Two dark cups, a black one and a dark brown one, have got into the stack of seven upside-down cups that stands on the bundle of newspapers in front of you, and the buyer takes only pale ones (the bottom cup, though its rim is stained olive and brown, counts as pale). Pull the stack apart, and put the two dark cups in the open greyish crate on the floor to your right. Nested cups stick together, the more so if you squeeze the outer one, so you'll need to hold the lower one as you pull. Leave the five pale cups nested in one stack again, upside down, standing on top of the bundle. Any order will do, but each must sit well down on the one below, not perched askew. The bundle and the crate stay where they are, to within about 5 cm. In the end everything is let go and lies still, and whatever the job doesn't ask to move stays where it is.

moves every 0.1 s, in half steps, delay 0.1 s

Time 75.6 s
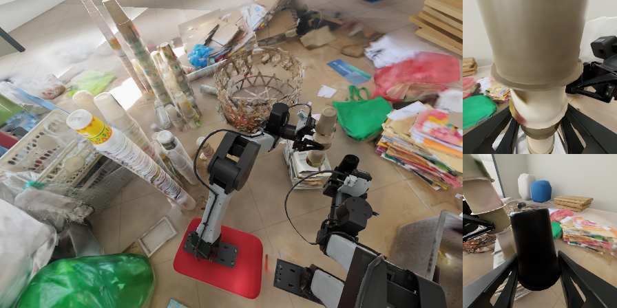C559 R574645309543516589590498457057 L563640336592504461461500408056

R507520486496512507500
R504520487496510507500
R504520488496508507500
R503516490497506505500
R501512494
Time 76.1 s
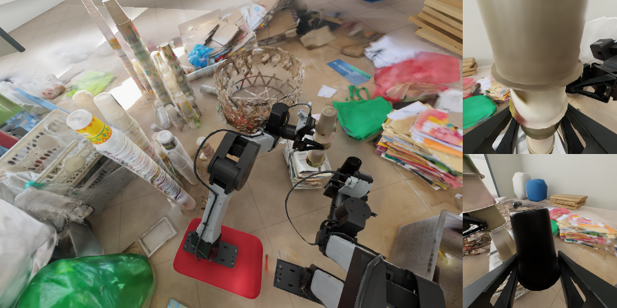C559 R576646307548517586588499452057 L563640336592504461461500408056

R499510497
R500506500
R500506500
R500504500
hold
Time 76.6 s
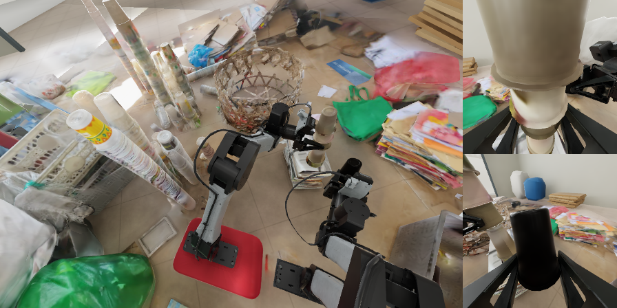C559 R576647307548519586587500451057 L563640336592504461461500408056

hold
hold
L501500498502500505500
L504500496504502511500
L507486499517502506500
L512460504533502496500
